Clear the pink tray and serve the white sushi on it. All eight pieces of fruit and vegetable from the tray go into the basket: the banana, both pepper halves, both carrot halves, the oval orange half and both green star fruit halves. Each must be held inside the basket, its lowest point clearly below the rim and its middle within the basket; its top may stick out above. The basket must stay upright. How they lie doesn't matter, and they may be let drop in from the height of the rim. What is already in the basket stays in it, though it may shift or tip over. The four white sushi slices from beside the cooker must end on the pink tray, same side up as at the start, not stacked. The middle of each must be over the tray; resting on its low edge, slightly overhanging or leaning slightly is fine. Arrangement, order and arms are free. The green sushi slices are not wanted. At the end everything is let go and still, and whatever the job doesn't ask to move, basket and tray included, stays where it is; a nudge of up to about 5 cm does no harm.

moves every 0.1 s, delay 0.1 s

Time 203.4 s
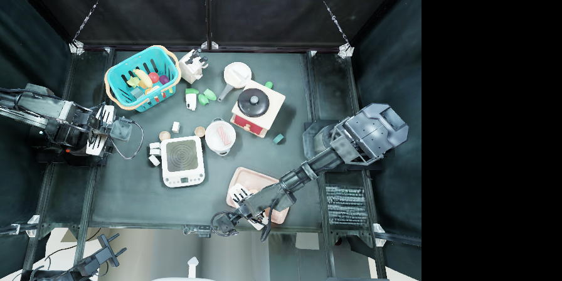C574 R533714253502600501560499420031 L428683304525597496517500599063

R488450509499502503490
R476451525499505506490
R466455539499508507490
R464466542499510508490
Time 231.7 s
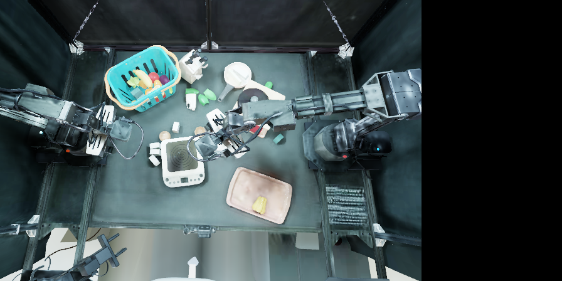C574 R505679298464593493559517421058 L428683304525597496517500599063

R538526469504488486500
R527523478503491489500
R527523479504491490500
R531524477504490489500
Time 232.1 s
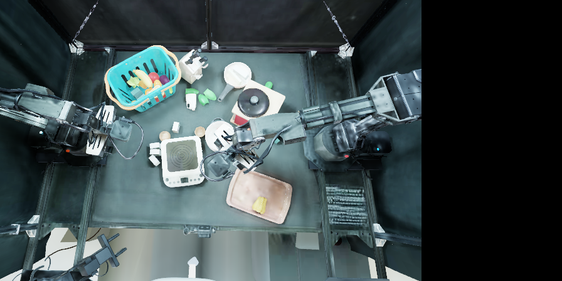C574 R514682290473596493569514429058 L428683304525597496517500599063

R537525473505489487500
R529523478504491489500
R529524479504492489500
R532524478504492489500
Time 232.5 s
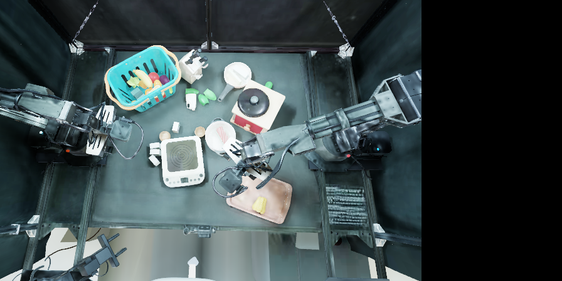C574 R523684282480598494578512438058 L428683304525597496517500599063

R538527474505491488500
R530523480504493490500
R530524481504493490500
R530524481504494490500
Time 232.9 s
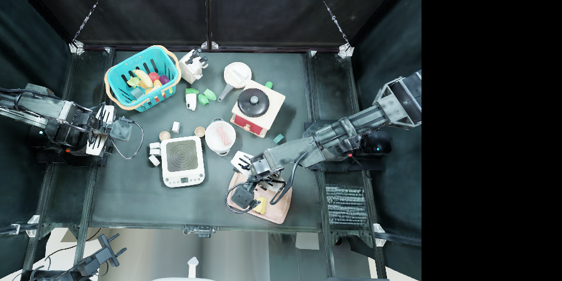C574 R532687275487599495584508446058 L428683304525597496517500599063

R532526479505493489500
R530523480505493490500
R526523486505495491500
R522524490504496492500
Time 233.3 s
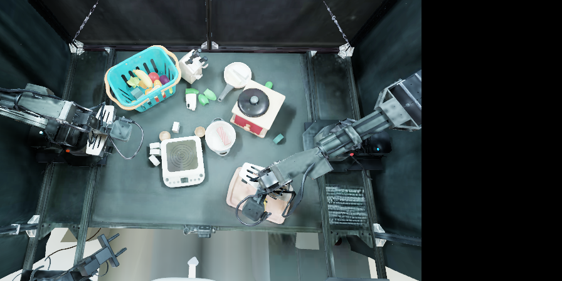C574 R540689268492600496587505452058 L428683304525597496517500599063

R519523492504497492500
R517522494504498493500
R516522494504498493500
R516522495504498493500
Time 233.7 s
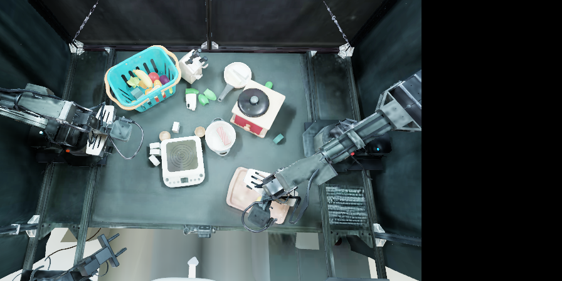C574 R543691265494600497589504454058 L428683304525597496517500599063

R515522496504498493500
R515522496504498493500
R514521496504498493500
R513521498504499493500
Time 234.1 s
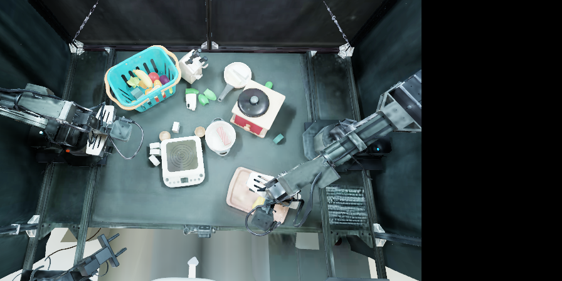C574 R546692263495600497590503456058 L428683304525597496517500599063

R511520500505499493500
R510520502505500493500
R509520501504499493500
R508519501504499494500
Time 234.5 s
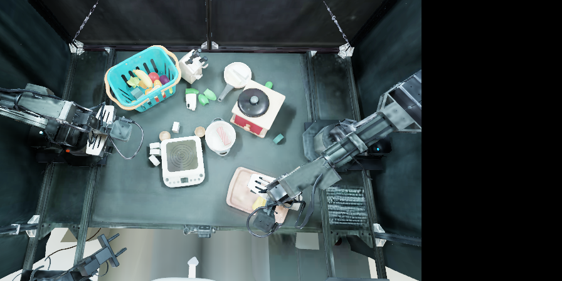C574 R546692262496600498590503456058 L428683304525597496517500599063

R508519501504499494500
R507514501503499495500
R505509501502500497500
R503505501
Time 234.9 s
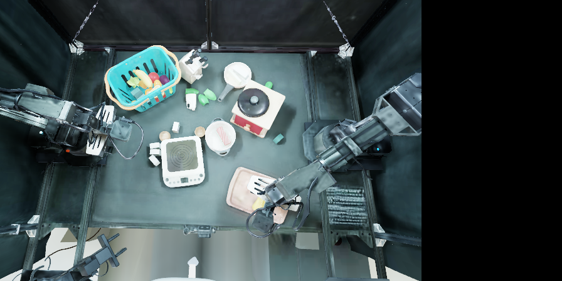C574 R548696263500600500590500457058 L428683304525597496517500599063

R502503501
hold
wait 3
R496503486
R492506471
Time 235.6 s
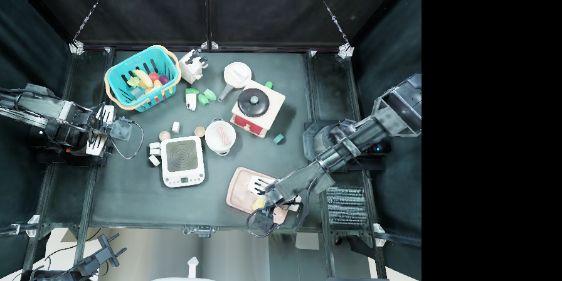C574 R549697263501600501590499457058 L428683304525597496517500599063

R491505470
R491513473
R491521479
R491521483
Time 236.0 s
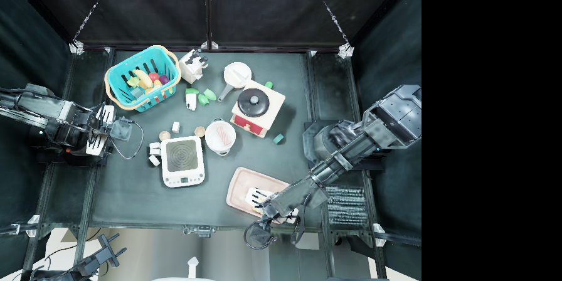C574 R547702254502600502590499457058 L428683304525597496517500599063

R494520489
R495517494
R496516497
R499515500
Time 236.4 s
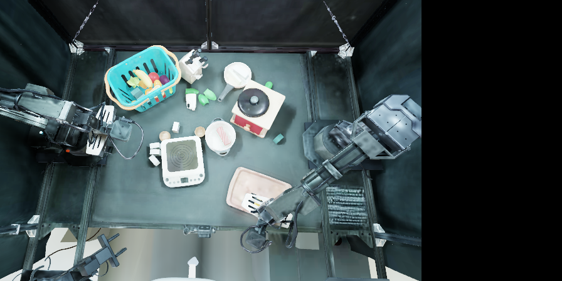C574 R546710251501600501590499457058 L428683304525597496517500599063

R499509500
R499506500
R499507501
R500507500
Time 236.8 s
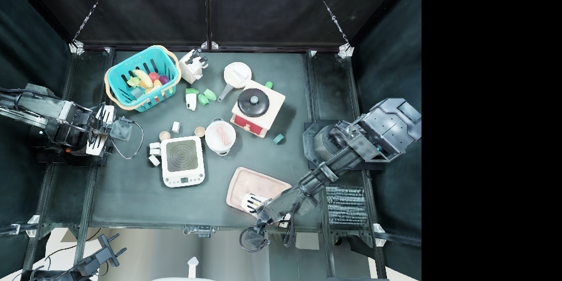C574 R546714251501600501590499457058 L428683304525597496517500599063

R500507500
R500508501
R499507501
R499504500
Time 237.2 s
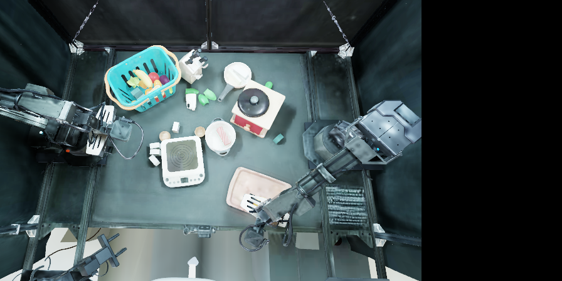C574 R546717251501600501590499457058 L428683304525597496517500599063

hold
hold
hold
R499500500500500500460
R500500500500500500460
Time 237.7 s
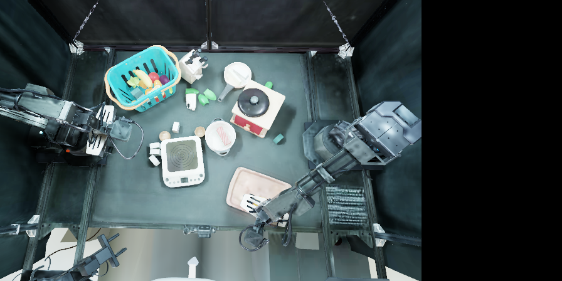C574 R545717251501600501590500457053 L428683304525597496517500599063

R501500500500500500460
R501500500500500500460
R501500500500500500460
hold
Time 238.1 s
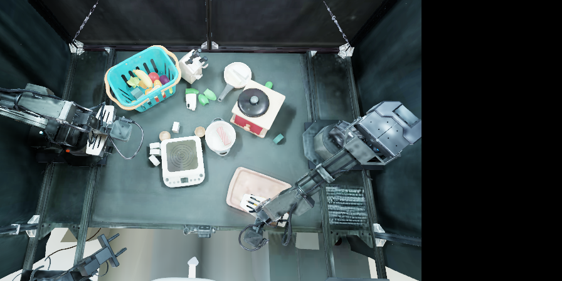C574 R545718251501600501590500457046 L428683304525597496517500599063

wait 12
R501488500
R501475500
R491461509499503502490
R478452516497505506490
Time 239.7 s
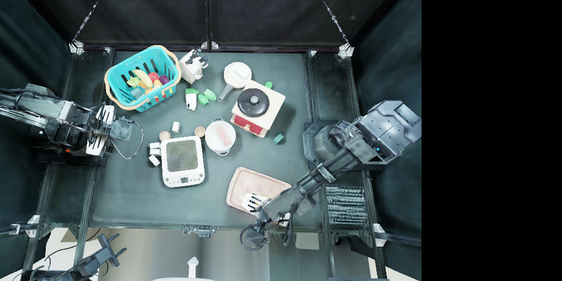C574 R547715252503600503590498457046 L428683304525597496517500599063

R470455524496507508490
R467462529496508509490
R467467530496508509490
R475474520497505507490
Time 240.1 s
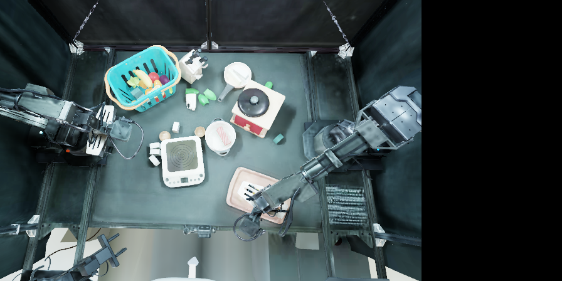C574 R540704260499600500586501449046 L428683304525597496517500599063

R475476521498506507490
R473475524498506508490
R468472530497508509490
R474477524497506508490
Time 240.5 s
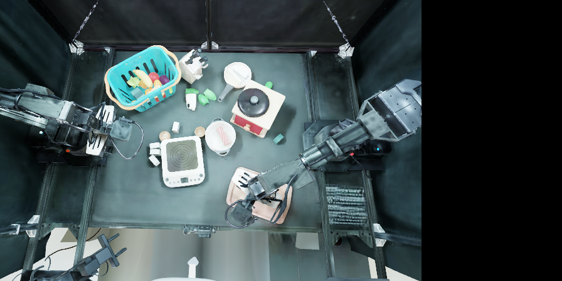C574 R534699267494600499582504443045 L428683304525597496517500599063

R474478524497507508490
R472477526497507509490
R467474531497509510490
R474478525498507509490
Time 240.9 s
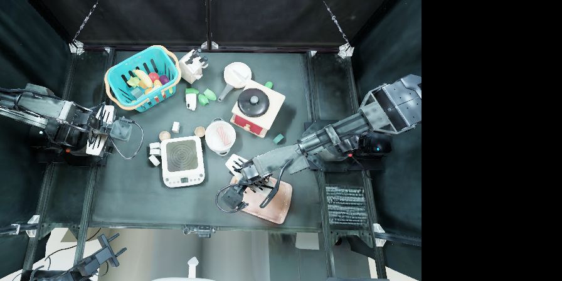C574 R527695276488599497577508436045 L428683304525597496517500599063

R474478525498507509490
R472477527497508510490
R468475533497510511490
R474478526498508509490
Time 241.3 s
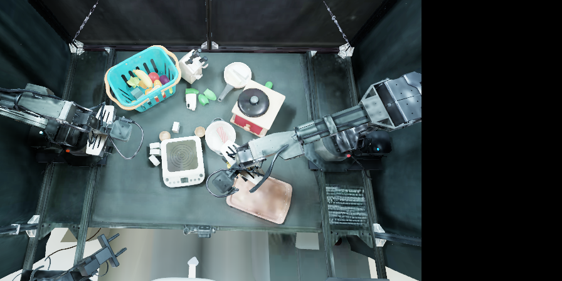C574 R520691284481598496570511429045 L428683304525597496517500599063

R474478526498508509490
R472477527497509510490
R468476534497511511490
R475480528498508509490
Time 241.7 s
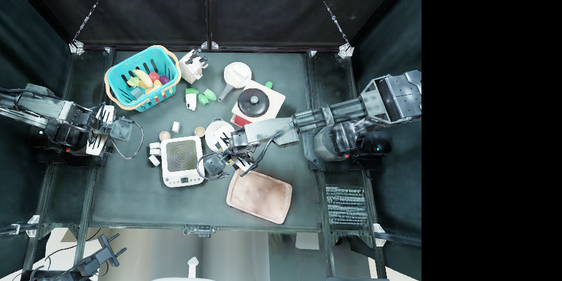C574 R512687292474596496561513422045 L428683304525597496517500599063

R475481527498508509490
R472481529498509509490
R468480535498511510490
R475485529499509508490
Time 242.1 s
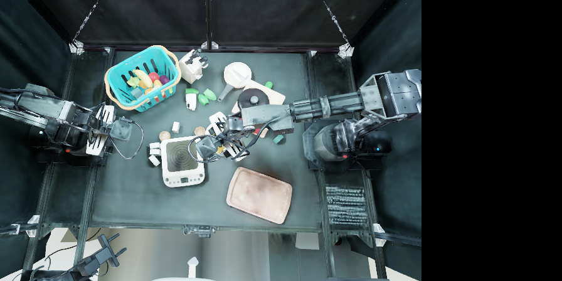C574 R505683301466594496552515416045 L428683304525597496517500599063

R475484528498509508490
R472483530498510509490
R468481537498512510490
R476485531499510508490
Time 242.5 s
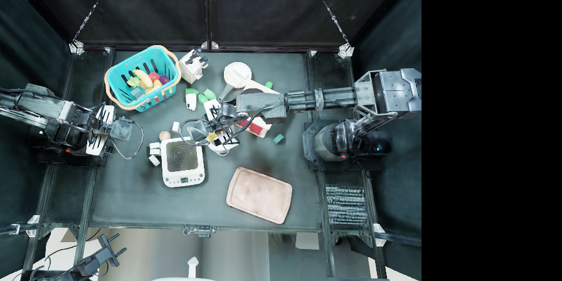C574 R497680310459591498541517411045 L428683304525597496517500599063

R476484530498510508490
R473482531498510509490
R470481537498512510490
R477483531499510509490
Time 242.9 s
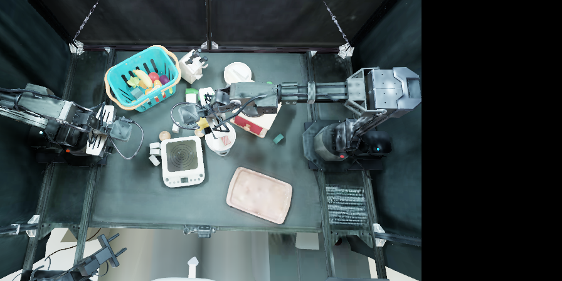C574 R490678318453588500530516406045 L428683304525597496517500599063

R476483531499510509490
R473482532498510509490
R470481539498512510490
R478483532499510508490
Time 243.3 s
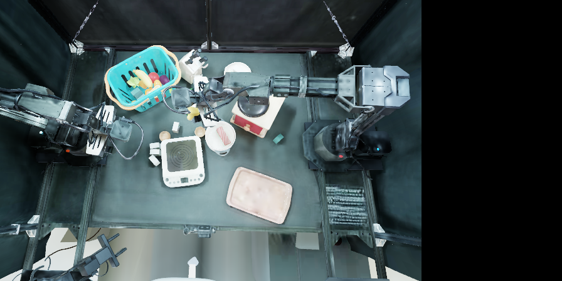C574 R482675327447585504518516403045 L428683304525597496517500599063

R478482532499509509490
R474482533499509510490
R470481540498512511490
R478482533499509508490
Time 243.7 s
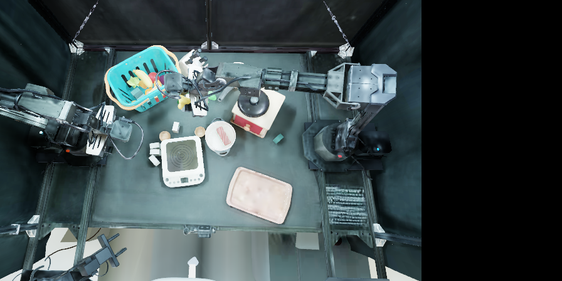C574 R475674336441581507507514401045 L428683304525597496517500599063

R478483533500509508490
R475482534499509509490
R471482539499511510490
R480483534500509508490
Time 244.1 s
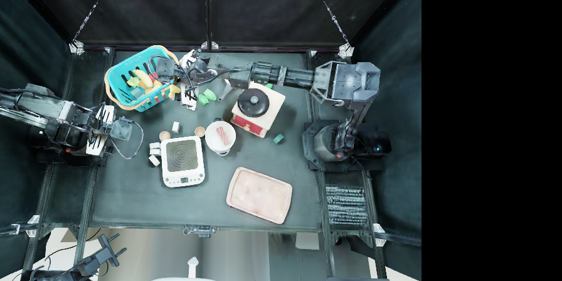C574 R467673345437577511496511401045 L428683304525597496517500599063

R480483534500508508490
R476483536500509509490
R472484541500510510490
R480483533501508508490
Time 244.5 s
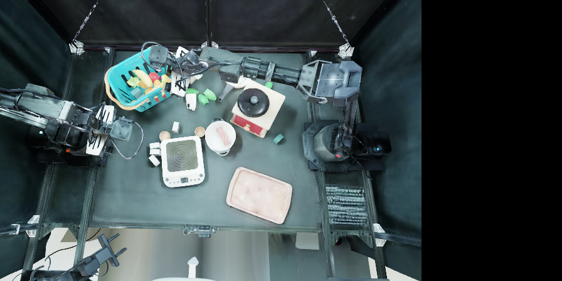C574 R460673355434574515485507401045 L428683304525597496517500599063

R481485534501507508490
R478488536500508509490
R474490541500510509490
R482487534501508508490
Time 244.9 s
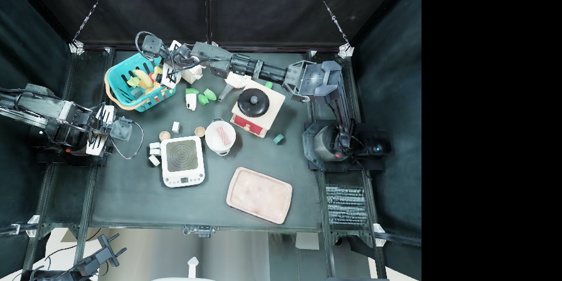C574 R452675364432571520477504403045 L428683304525597496517500599063

R485490531501506507490
R485492529501506508490
R485495529501506507490
R487493527502506507490
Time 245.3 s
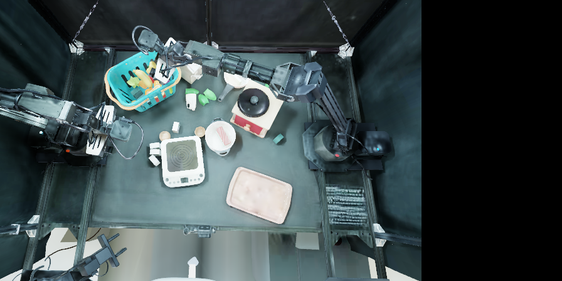C574 R447680371431568523470502405045 L428683304525597496517500599063

R492486521502504506490
R495485517502503506490
R496486516502503506490
R497487515502503506490
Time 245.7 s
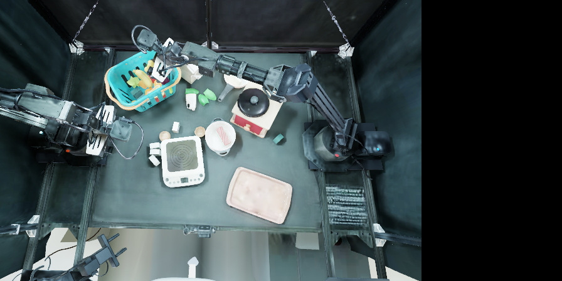C574 R444683375430567525467500406045 L428683304525597496517500599063

R497486514502503505490
R498487515502503505490
R498487515502503505490
R497485514503503505490
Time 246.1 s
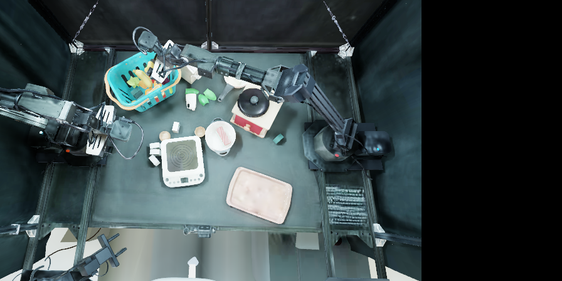C574 R443686376429566526465499406045 L428683304525597496517500599063

R498485514503503505490
R499482513503502504518
R499480511502502504518
R500480511502502504516
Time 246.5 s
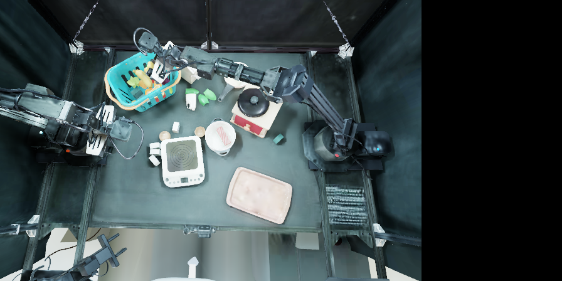C574 R442688377429565527464499407053 L428683304525597496517500599063

R500479511503501504500
R500477511503501504500
R500478511502501504500
R500479510503501504500
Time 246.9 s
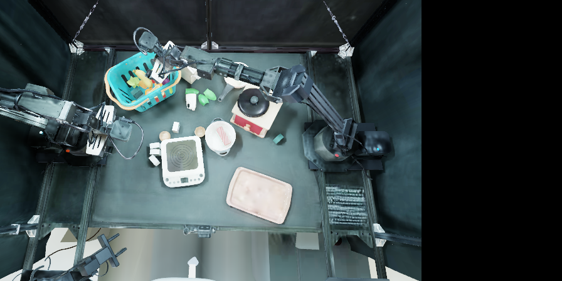C574 R442688378429565527463499407062 L428683304525597496517500599063

R501484506502501502500
R500487502
R499488499
R499491498
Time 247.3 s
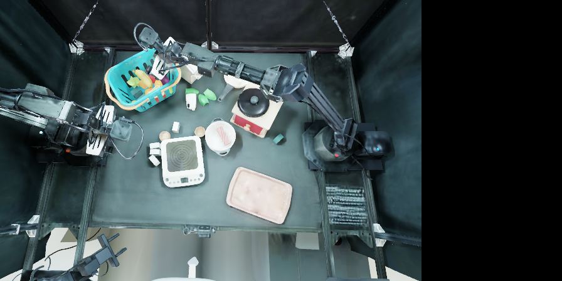C574 R442686380429564529462500407062 L428683304525597496517500599063

R499492498
R499493498
R500497498
R499498498
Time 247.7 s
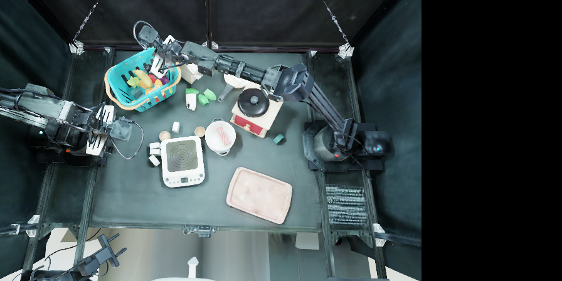C574 R442683380428563530462500407062 L428683304525597496517500599063

hold
hold
R500503499
R509494499 L505506495500508499500
R518485497499501499500 L510511490499515499500
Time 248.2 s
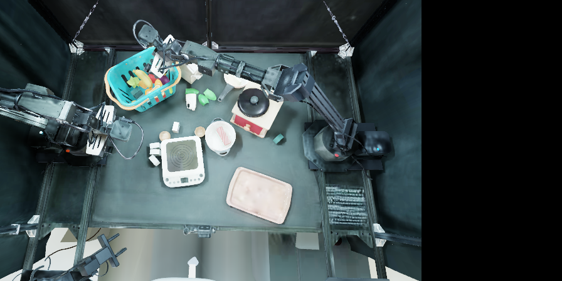C574 R443683380428563530462500408062 L428683304525597495518500598063

R526476495 L510514489499518499500
R531475495499502498500 L507513491499516500500
R530479498499502498500 L505511493499513500500
R533485500498503496500 L505510495499511500482
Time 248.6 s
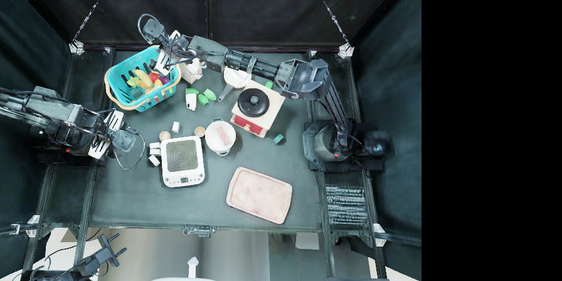C574 R450673377428563530461500408062 L431687300525596489539500592063

R537487500498503496500 L505510495499511500482
R540487500498503495500 L505510495499512500489
R528493500498502496500 L503508496499508500500
R529497499498503496500 L503508496499508500489
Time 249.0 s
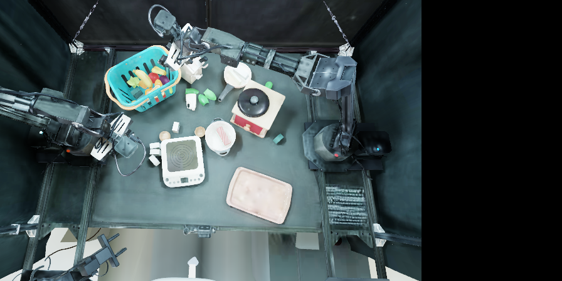C574 R461664376430565531459500409062 L434689298524596485552500585045

R534500498498503495500 L504509495499510500489
R540495497498503495500 L504510495499511500494
R529499500498503496500 L503508497499507500500
R530502499497503496500 L504509496499508500500
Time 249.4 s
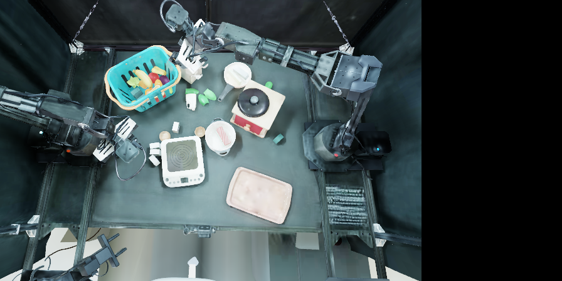C574 R471659374433567532457500410062 L435692297522596482563500578035

R535506498497503495500 L506511494499510500500
R541503497497503494500 L507512492499512500500
R530506500498503495500 L504509495499507500500
R531510500498503495500 L501505497
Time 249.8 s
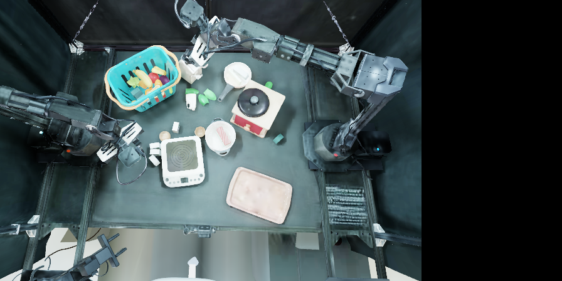C574 R482655373435569533454499411062 L437695295520596479572500569035

R536513497497503494500
R542510496497503494500
R530512499497503495500
R530513500497503495500
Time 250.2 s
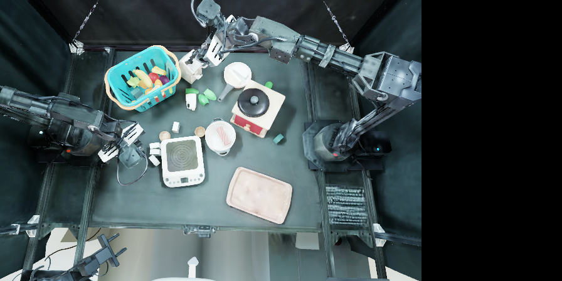C574 R494652371438571534452500412062 L438696294520595478573500569035

R534515497497502494500 L498501500
R541514496496503494500
R530514499497502495500
R528516499497502494500
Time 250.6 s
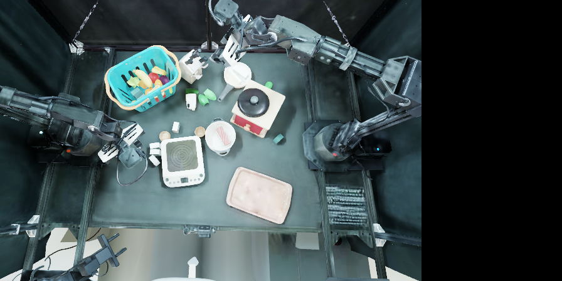C574 R506651369440573534449499414062 L438696294520595478573501569035

R528517498497501494500
R529516498497501494500
R525516499497501495500
R515519501497501495500
